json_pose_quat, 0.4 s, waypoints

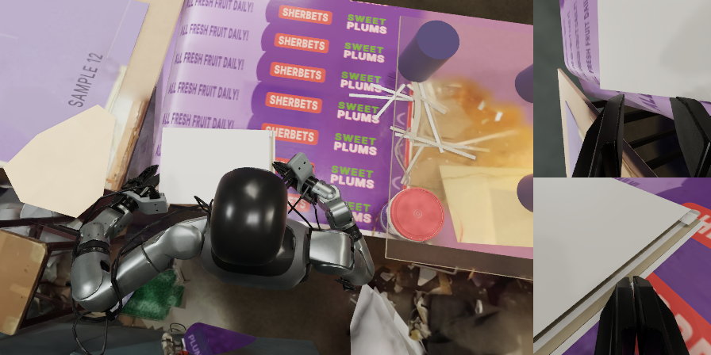R 209 -23 9, 47 80 -37, 80 -56 -19, 0. L 145 284 40, 81 -32 -50, -53 -1 -85, 29. Camera -5 -5 928, 19 0 -98, 12 -99 2
{"right": {"position": [0.209, -0.023, 0.009], "rotation": [0.326, -0.758, -0.334, -0.456], "gripper": 0.000}, "left": {"position": [0.145, 0.284, 0.040], "rotation": [0.238, -0.559, 0.662, -0.439], "gripper": 0.029}}

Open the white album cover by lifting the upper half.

{"right": {"position": [0.207, -0.022, 0.007], "rotation": [0.333, -0.760, -0.336, -0.446]}, "left": {"position": [0.144, 0.279, 0.069], "rotation": [0.246, -0.491, 0.654, -0.520], "gripper": 0.030}}
